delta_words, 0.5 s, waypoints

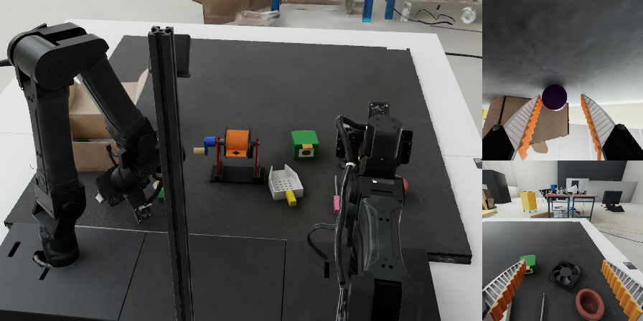R 262 612 951, 15 10 98, 99 -2 -15, 90. L -284 788 965, -48 76 45, -68 0 -73, 46. Camera 813, 0 59 81, 100 0 0

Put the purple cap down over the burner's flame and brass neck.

R right 0 L right 1 down 6 away 12 tipaway 0 open 1
